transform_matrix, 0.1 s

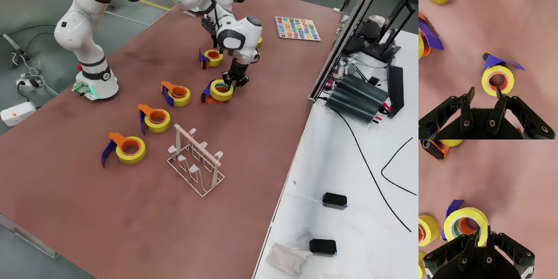R 586 -236 73, -11 -3 -99, 92 38 -11, 22. L 396 -1 103, -1 1 -100, -84 55 1, 62. Camera 851 -1134 873, -22 55 -80, 89 45 6
right matrix: -0.379 0.919 -0.108 0.586 0.925 0.378 -0.029 -0.236 0.014 -0.111 -0.994 0.073; gripper: 0.022
left matrix: -0.547 -0.837 -0.009 0.396 -0.837 0.547 0.008 -0.001 -0.002 0.012 -1.000 0.103; gripper: 0.062

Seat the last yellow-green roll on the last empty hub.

right matrix: -0.382 0.918 -0.109 0.584 0.924 0.381 -0.034 -0.238 0.011 -0.114 -0.993 0.068; gripper: 0.000
left matrix: -0.547 -0.837 -0.009 0.396 -0.837 0.547 0.007 -0.001 -0.001 0.011 -1.000 0.103; gripper: 0.061
